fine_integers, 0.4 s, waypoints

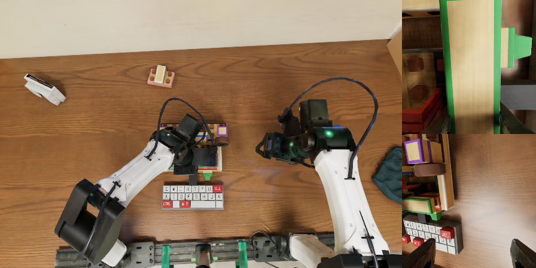R 263 -195 182, 20 40 -89, -12 -89 -43, 59. L 268 24 68, 4 -24 -97, -100 5 -6, 31. Camera 48 -5 911, 35 0 -94, -4 -100 -1
26288,-19493,18160,-26864,2229,-2430,5873,26774,2369,6771,20532,-21735,3117,3101

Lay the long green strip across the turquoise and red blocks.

26324,-19502,18152,-26716,2223,-2370,6004,26586,2471,5920,20543,-21655,2776,0
